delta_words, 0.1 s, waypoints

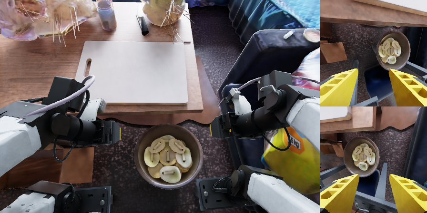R 216 496 170, -29 95 12, 95 29 8, 63. L -151 504 153, 30 94 16, 95 -30 1, 63. Camera 983, 3 89 45, 100 -4 0

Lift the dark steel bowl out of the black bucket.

R left 7 down 38 near 10 tipleft 2 close 5 L right 25 down 37 near 10 tipnear 1 ccw 1 tipright 3 close 5
